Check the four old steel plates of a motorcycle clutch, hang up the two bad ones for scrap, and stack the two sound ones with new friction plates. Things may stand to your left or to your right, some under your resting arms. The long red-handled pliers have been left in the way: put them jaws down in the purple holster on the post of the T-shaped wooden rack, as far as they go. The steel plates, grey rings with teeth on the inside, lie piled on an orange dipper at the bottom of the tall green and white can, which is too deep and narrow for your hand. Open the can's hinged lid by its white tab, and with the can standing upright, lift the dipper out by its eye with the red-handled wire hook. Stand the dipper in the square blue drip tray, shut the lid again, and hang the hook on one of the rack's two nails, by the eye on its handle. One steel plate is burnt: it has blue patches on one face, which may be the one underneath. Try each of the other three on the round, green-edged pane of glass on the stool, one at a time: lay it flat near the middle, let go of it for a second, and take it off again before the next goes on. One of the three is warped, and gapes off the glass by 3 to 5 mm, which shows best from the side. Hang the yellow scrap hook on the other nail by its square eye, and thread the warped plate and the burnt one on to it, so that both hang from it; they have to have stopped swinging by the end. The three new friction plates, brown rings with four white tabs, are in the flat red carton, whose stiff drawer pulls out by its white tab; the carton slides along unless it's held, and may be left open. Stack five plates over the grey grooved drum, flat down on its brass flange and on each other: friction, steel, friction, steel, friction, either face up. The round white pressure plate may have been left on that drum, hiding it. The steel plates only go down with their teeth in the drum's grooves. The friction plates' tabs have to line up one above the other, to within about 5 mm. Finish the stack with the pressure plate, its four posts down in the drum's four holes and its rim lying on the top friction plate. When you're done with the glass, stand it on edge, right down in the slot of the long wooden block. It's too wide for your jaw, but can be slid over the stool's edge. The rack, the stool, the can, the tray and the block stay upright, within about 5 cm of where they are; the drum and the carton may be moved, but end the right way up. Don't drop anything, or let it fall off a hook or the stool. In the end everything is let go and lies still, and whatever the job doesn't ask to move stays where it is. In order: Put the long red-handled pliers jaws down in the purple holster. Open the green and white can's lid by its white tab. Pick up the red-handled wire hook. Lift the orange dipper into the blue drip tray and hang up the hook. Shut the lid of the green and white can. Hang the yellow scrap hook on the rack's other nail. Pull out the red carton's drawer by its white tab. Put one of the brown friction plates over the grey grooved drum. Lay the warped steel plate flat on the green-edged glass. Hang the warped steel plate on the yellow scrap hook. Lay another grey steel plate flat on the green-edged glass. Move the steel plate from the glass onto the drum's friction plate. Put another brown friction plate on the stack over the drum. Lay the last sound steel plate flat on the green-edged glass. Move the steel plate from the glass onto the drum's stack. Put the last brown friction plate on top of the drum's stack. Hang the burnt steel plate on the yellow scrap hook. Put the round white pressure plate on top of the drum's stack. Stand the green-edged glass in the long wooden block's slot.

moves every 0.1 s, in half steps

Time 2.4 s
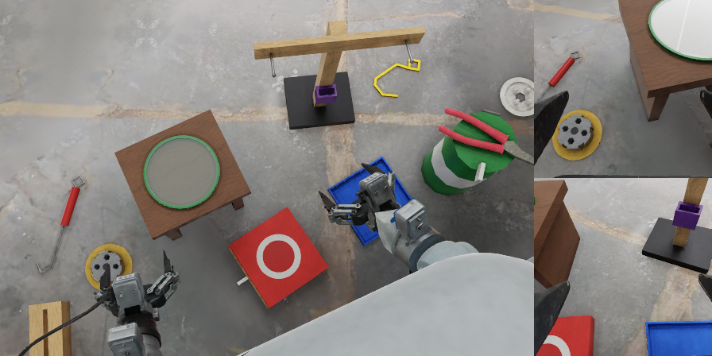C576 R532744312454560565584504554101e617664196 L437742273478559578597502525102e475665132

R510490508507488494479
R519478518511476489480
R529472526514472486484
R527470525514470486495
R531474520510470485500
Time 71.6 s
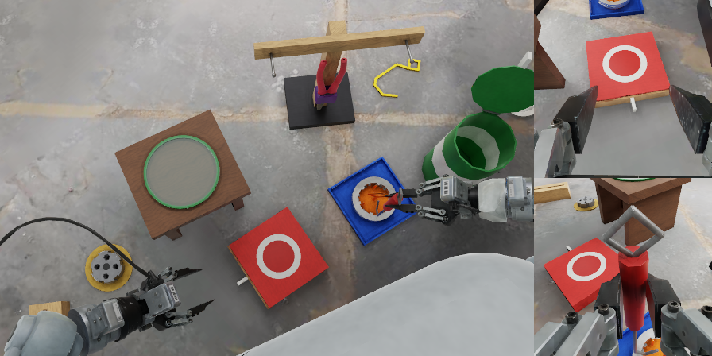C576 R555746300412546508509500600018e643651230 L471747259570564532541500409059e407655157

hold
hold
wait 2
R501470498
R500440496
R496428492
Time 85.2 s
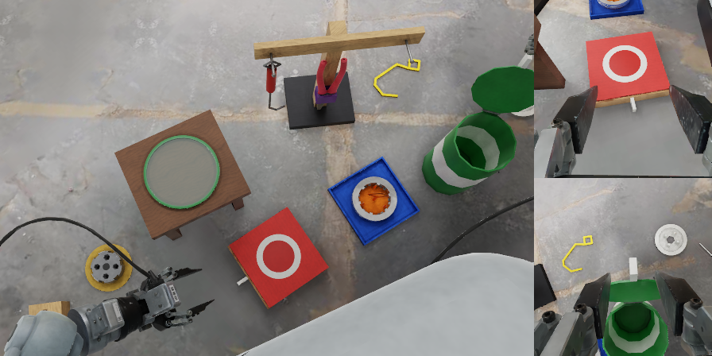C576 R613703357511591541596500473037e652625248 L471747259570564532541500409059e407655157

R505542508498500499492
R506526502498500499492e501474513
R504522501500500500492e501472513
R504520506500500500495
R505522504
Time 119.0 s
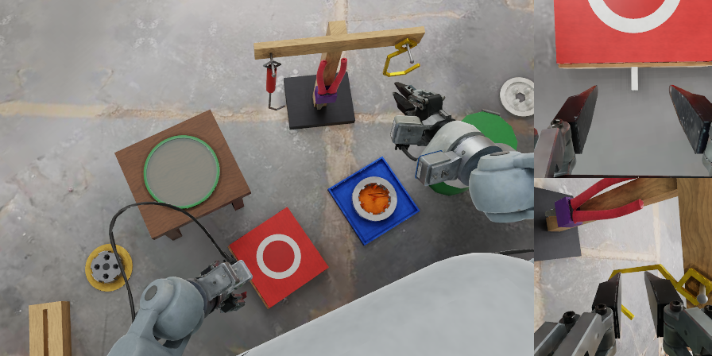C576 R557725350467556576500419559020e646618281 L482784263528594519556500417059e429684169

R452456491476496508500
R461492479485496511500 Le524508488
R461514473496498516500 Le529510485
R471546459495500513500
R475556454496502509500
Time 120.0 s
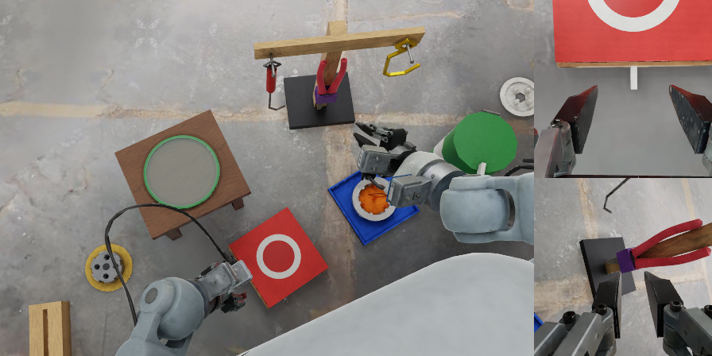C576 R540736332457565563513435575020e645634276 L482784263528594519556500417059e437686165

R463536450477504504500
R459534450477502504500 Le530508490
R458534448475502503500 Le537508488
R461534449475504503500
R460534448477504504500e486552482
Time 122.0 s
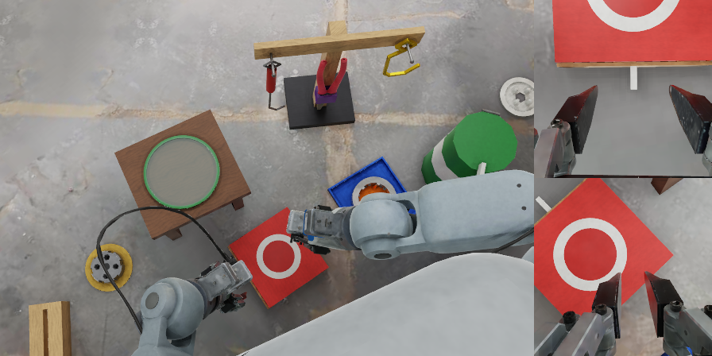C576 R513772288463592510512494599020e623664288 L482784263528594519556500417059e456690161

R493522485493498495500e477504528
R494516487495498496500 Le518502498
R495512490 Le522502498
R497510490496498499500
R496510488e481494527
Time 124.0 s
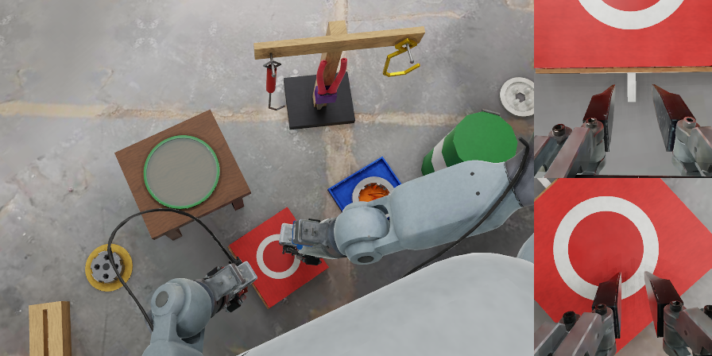C576 R511789283466594504510499600020e610667299 L484794263528594519556500417030e461692164

R500512500 L501526503
R501508498e485496516 L501522503
R501508496e484492520 L500518504e484502509
R501506503 L500514504e482502508
R502510501 L497508503
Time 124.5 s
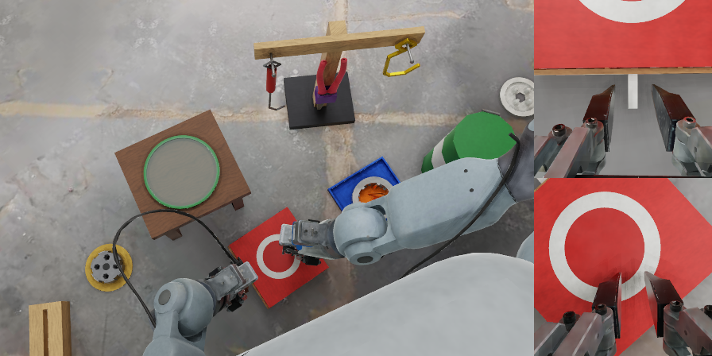C576 R511791283466594504510499600020e608666302 L485798263528594519556500417030e460693165

R500514500
R501514498e482500513
R501510496e487498512
R503506497
R505506498
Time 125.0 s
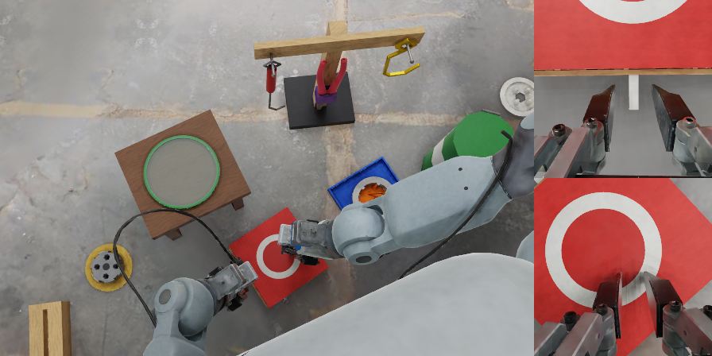C576 R510793283465594504510499600020e605666303 L485799264528594519556500417030e460693166

R505504498
R505504498
R505504498
R505504498
R505504498
R505504498
R505504498
R505504498
R505504498
R505504498
R505504498 L500500500500500500470
R505504498 L500500500500500500470
R505504498 L500500500500500500481
R505506498 L500500500500500500494
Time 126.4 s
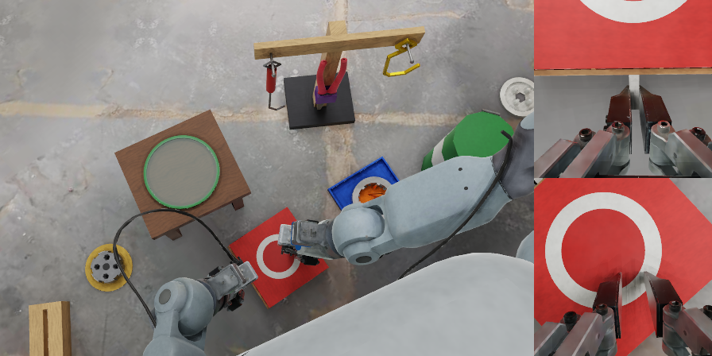C576 R510793283465594504510499600020e605666303 L485799264528594519556500417007e459692165

R505506498 L500500500500500500494
R505504498 L500500500500500500494
R507504498
R505504498
R505506498
R505504498
R505504498
R505504498
R505504498
R505506498
R505504498
R505504498
R505504498
R505504498
R505504498
R505506498 L477500483
R505506498 L453500467
R508506501 L437500457
R510504502 L437500457
R510504502 L437500457
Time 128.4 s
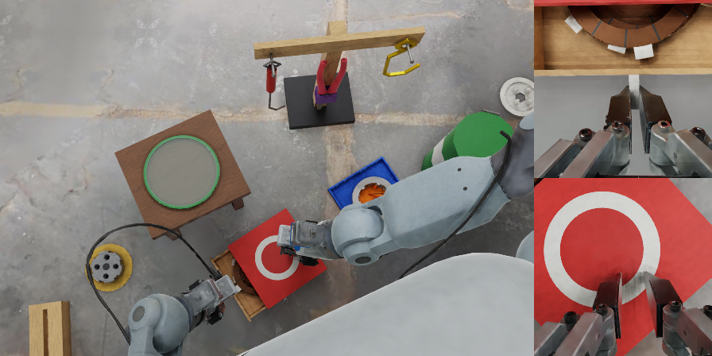C576 R510793282465593504509500600020e605667303 L473799256529594519556500417007e454689160

R510506502 L437500457
R510506502 L442500461
R510504502 L451500466
R510504502 L459500472
R510506502 L477500483
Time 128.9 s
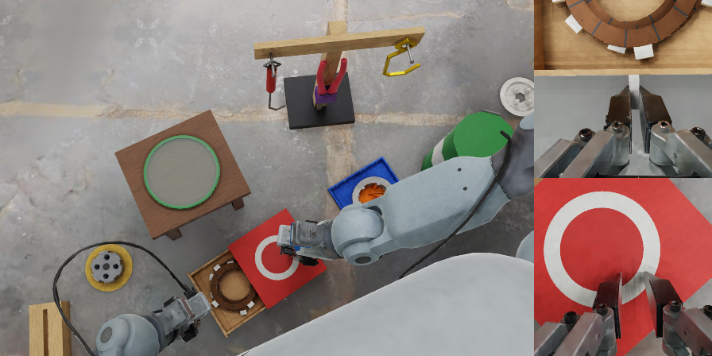C576 R510793282465593504509500600020e605667303 L462798248528594519556500417007e449684155

R510506502 L480500486
R510504502 L480500486
R510506502 L478500485
R510506502 L482500487
R510506502 L483500487e483490494
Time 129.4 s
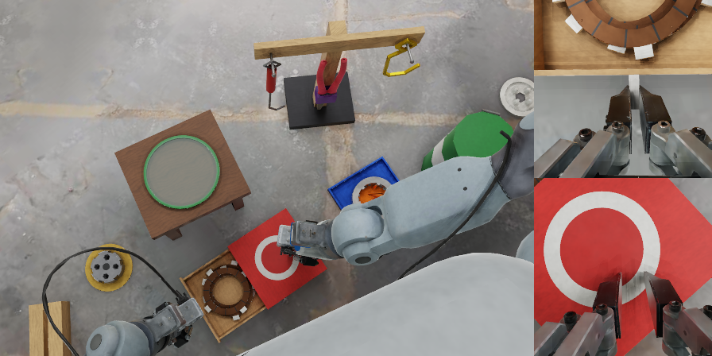C576 R510792282465593504509500600020e605667303 L458798246528594519556500417007e447683153

R510506502 L483502487
R510506502 L485502490
R510506502 L485500490
R510504502 L488500491
R508504501 L493500495
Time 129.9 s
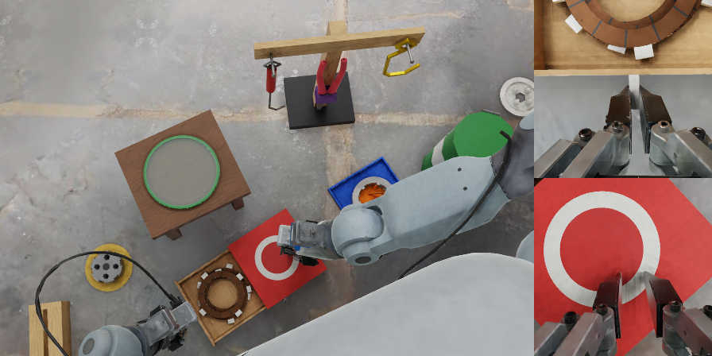C576 R510793282465593504509500600020e605667303 L456798244528594519556500417007e445681152

R508504501 L497500497
R508504501 L497500497
R508504501 L497500497
R508504501
R508504501
R508504501
R508504501
R508504501
R508504501
R508504501
R508504501
R508504501 L500500500500500500523
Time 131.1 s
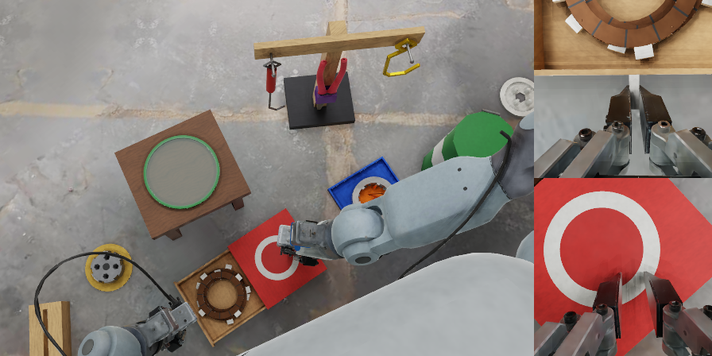C576 R510793282465593504509500600020e605667303 L455798244528594519556500417008e445681152

R508504501 L500500500500500500523
R508504501 L502500501500500500519
R508504501 L503500503500500500506
R508504501
R508504501 L503500503
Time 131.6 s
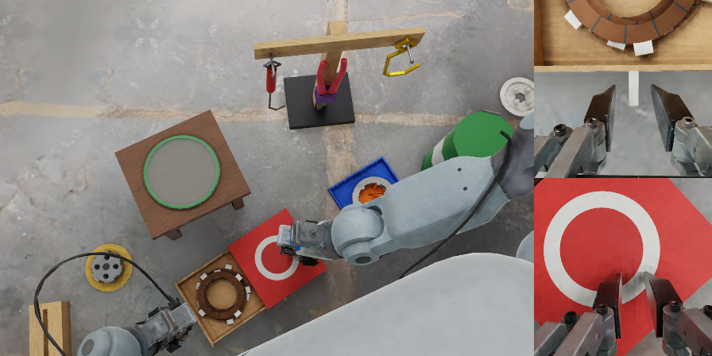C576 R510793282465593504509500600020e605667303 L455799243527594519556500417029e445681152

R508504501 L503500503
R508504501 L505500504
R508504501 L503500503
R508504501 L503500503
R508504501 L503498503
R508504501 L503498503
R508504501 L505500504
R508504501 L503500503
R508504501 L503500503
R508504501 L503500503
R508504501 L503500503
R508504501 L503500503
R508504501 L503500503
R508504501
R508504501
R508504501
R508504501
R508478501 L500484500
R508454501 L500468500
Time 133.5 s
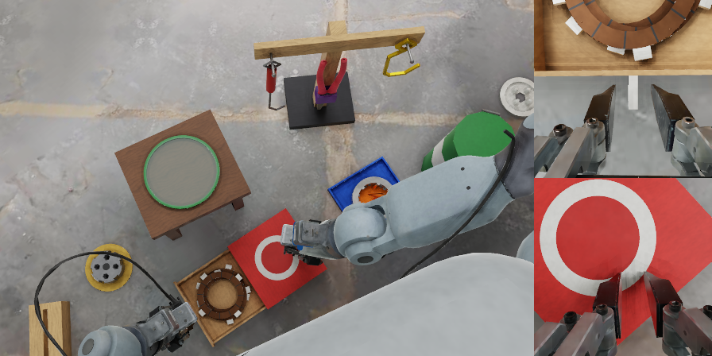C576 R513791283467594504510499600020e607665303 L455797243528594519556500417029e445681152

R499438502 L499454502500498500500
R495434502498500506500 L500450504500496500500
R522450515499502504520e530450516 L507456520502484501510
R540460519499502504520e536444512 L514466531502472501510
R528476511499500502514 L515480523501480498507
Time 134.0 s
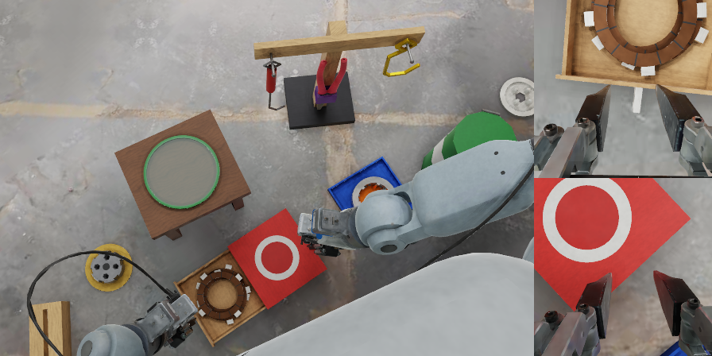C576 R522782287468595504511499599037e615654305 L457788247526594522566500425038e449680149

R531482509 L511486521500482500500
R540482513 L507488526499474502500
R552488522499502502500 L516484532502476501500
R546486519 L513486528502476501500
R548484520499502504500 L512486530502472501500
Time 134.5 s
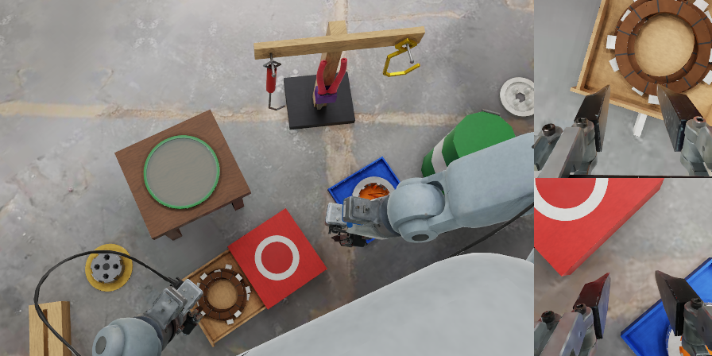C576 R534780291468595504512500599039e623646303 L459785253520594526579500439039e457682149

R548486520 L514486526500474500500e567516508
R546486519 L512486526500476500500e570516513
R547486522500502504500 L511486528501474498500
R547490522 L510488525500476500500
R524492511 L503492514500486500500
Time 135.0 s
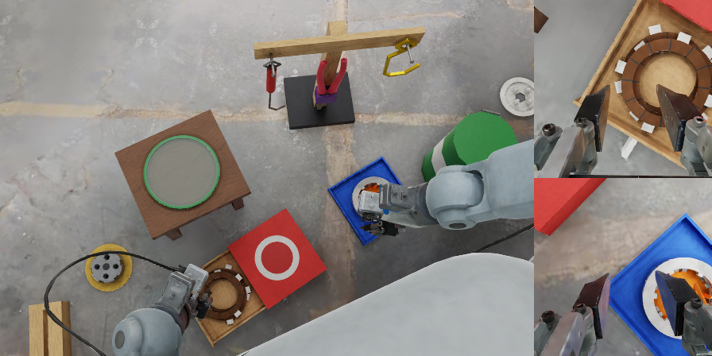C576 R549778296467594505514500599039e631636299 L463783260514594530591499459039e472686153

R515492510 L502494507
R514490509499500502500 L496498500
R520492514 L497498501
R511492511 L497498501e513500500
R505492508 Le515500501
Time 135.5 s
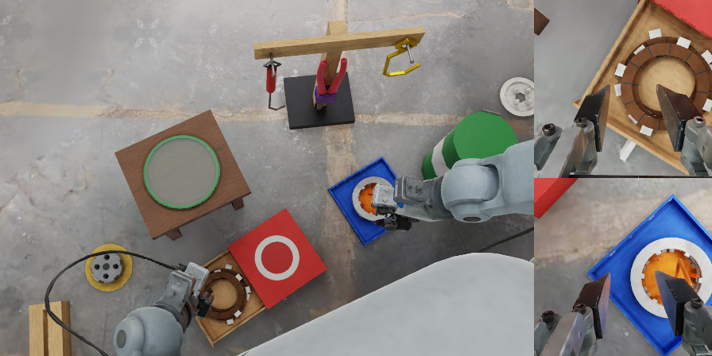C576 R556777299468595505514500599039e634632297 L463782261514594531592499460039e474686153

R502492505500502504500
R500492504 L496498499
R503494503
R504496501
R499494502
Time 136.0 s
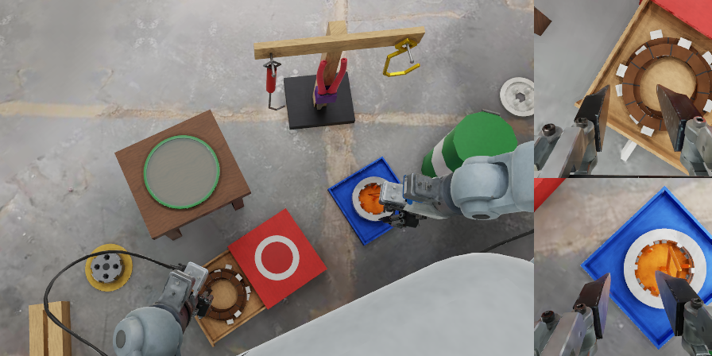C576 R559777300467594505515500599039e635630295 L463782261514594531592499460039e475686153

R494494500
R488494498
R488494498
R487494500
R490496498
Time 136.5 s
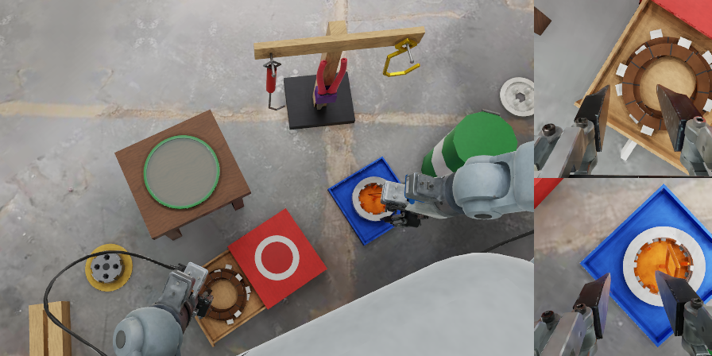C576 R560777300467594505515500599039e636630295 L463782261514594531592499460039e475686153

R490496498
R490496498
R490496498
R490496498
R490496498
R492498499
R496498500
R496498500
R497498501
R497498501
R497498503
R497498501
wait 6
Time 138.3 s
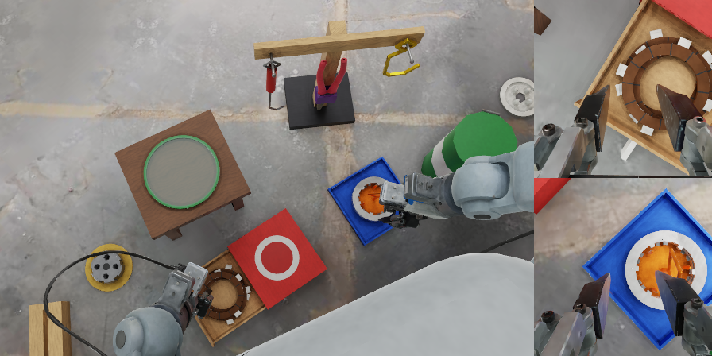C576 R559776300466594505515500599039e636630295 L463782261514594531592499460039e476686154

L497518497499490502488
L493534491499478502488
L497546484499476497491
L495544485499480497500
L496532488498486499500e504498500
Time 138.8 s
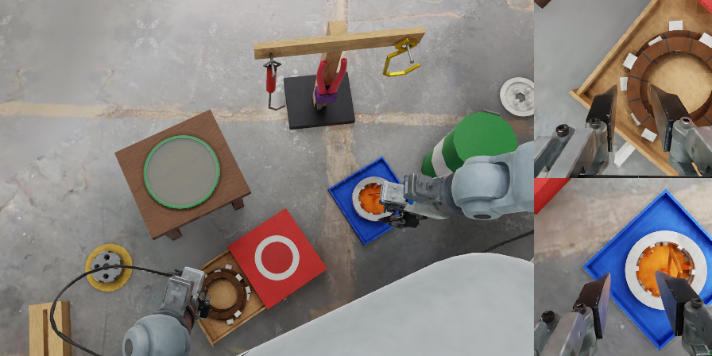C576 R559776300466594505515500599039e636630295 L461789260508594533597500475027e484686155

L501526492500492500500e486500497
L502524494
L506524496
L503520499
L501516503e480504503
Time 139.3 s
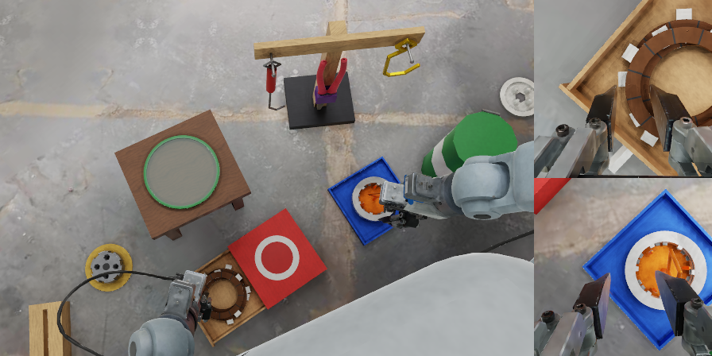C576 R559776300466594505515500599039e636630295 L461794258507594533597500477027e482686155

L501516503e476504502
L500518500
L503512499
L502506501
hold
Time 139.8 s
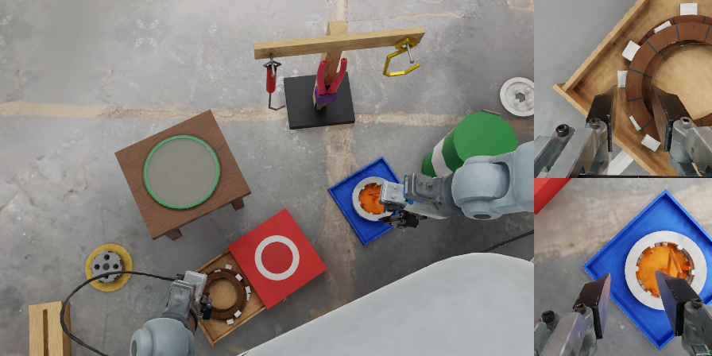C576 R559776300466594505515500599039e636630295 L461797258508594533597500477027e479687155

Le489502500
Le489502500
hold
hold
hold
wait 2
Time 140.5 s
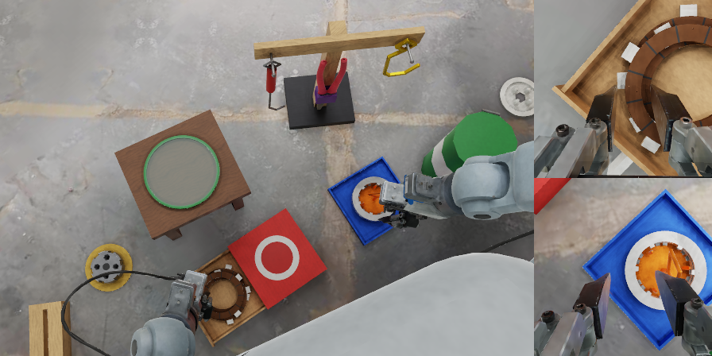C576 R559776300466594505515500599039e636630295 L461797259508594533597500477027e478687155

L500500500500498500473
L500500500500498500473
L500500500498500499483
L500500500498500499488
L500500500500500500488
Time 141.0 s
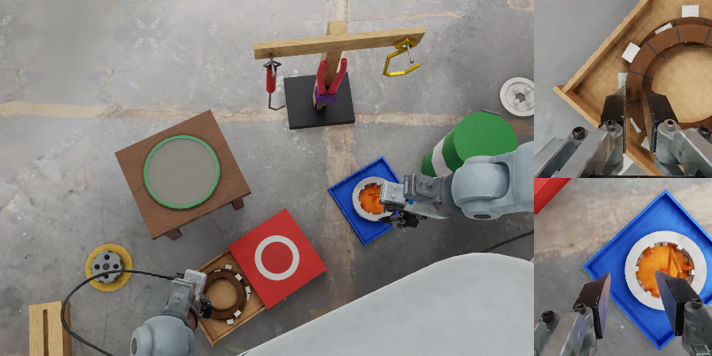C576 R559776300466594505515500599039e636630295 L461797259507594533598500478013e478687155

L501500498500500500488
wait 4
L499480497
L497462497
L482452502
L473454503501498503490
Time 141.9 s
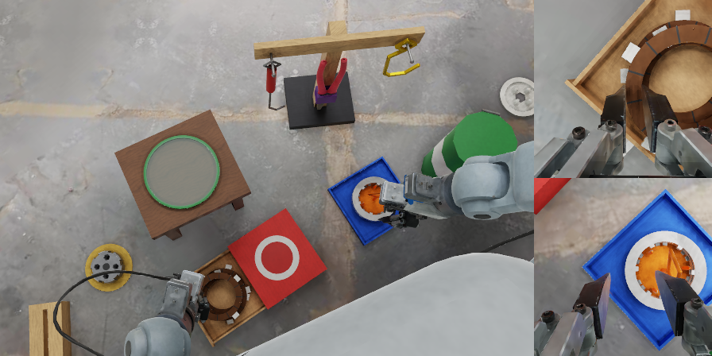C576 R559776300466594505515500599039e636630295 L459790258507594532598500478013e477686153

L449464504501494503490
L436474506501492503490
L433482507500492504490
L436484510500492504490
L432486511501492503490
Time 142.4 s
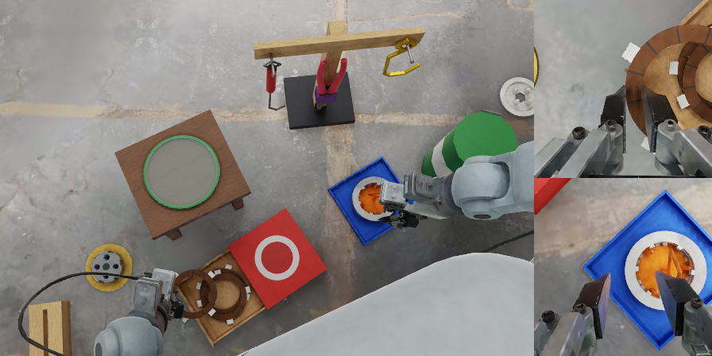C576 R559776300466594505515500599039e636630295 L445785259503595532599502485013e473686153

L421486511500492504490
L445492505499494504490
L448492506501492503490
L440492507501492503490
L421490506500490504490
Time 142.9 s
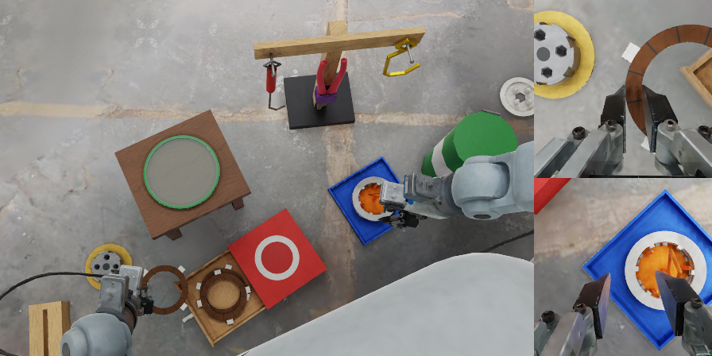C576 R559776300466594505515500599039e636630295 L430783260499595532599504491013e471689157

L447492506499494502490
L448494508499492502490
L438496511500488500490
L425494512501486503490
L425498519501482503490
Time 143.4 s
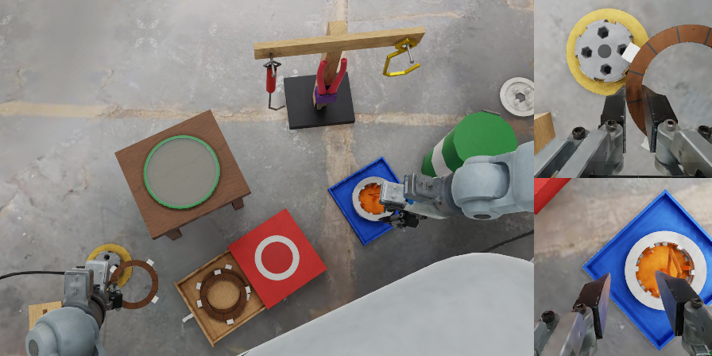C576 R559776300466594505515500599039e636630295 L414782262494595531600506500013e470693165

L434504522503480499490
L444504524503482497490
L463504512500490500490
L475504516501490498490
L475506516503490499490
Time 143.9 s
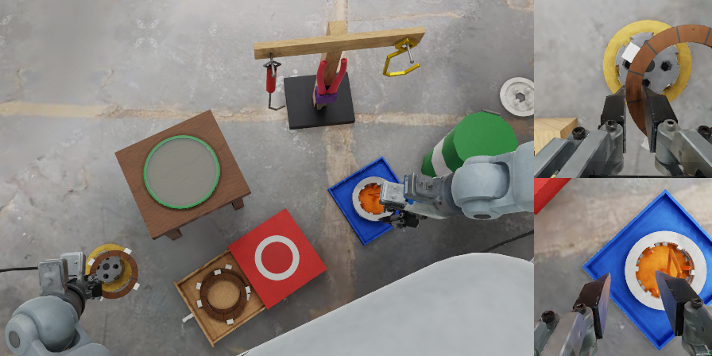C576 R559776300466594505515500599039e636630295 L403783266491594531599505512013e472698177

L471504515503490499490
L479504511501492498490
L483504511501492498490
L485502511503494499490
L485502507502494501490
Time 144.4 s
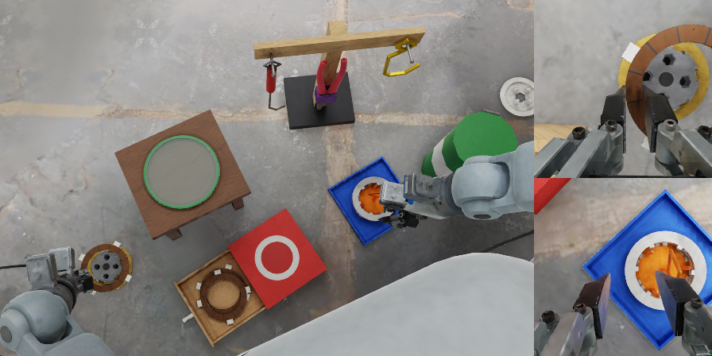C576 R559776300466594505515500599039e636630295 L399784268490594532598504518013e472699183

L485502507500494500490
L488502510501494498490
L490500509
L497500503
hold
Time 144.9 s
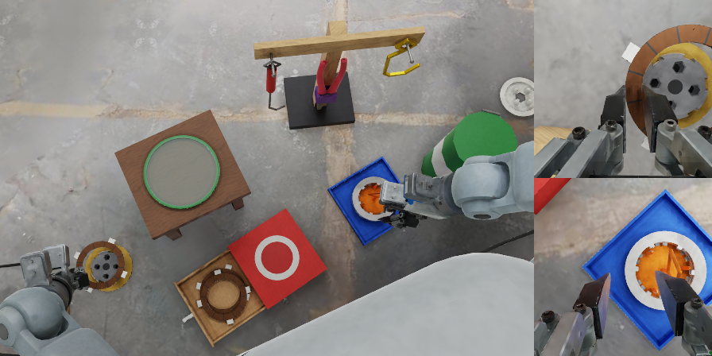C576 R559776300466594505515500599039e636630295 L396784269489594532598504521013e472700187

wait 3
L497516501
L497528501
L501532498
L503526499
L500518500
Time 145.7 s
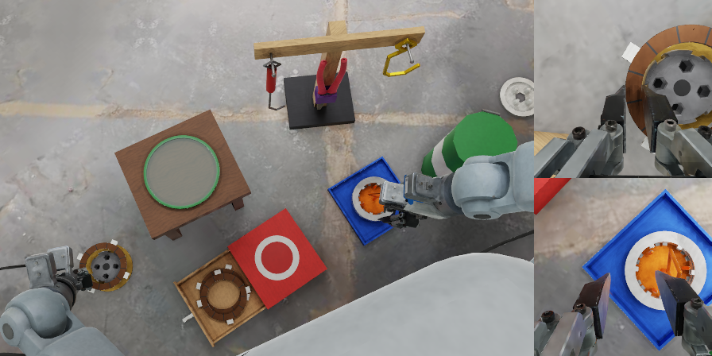C576 R559776300466594505515500599039e636630295 L396790269489594532598504521013e473700188

L499516502499500502490
L499514502
L502516501e489498489
L499516502e485498488
L500516496
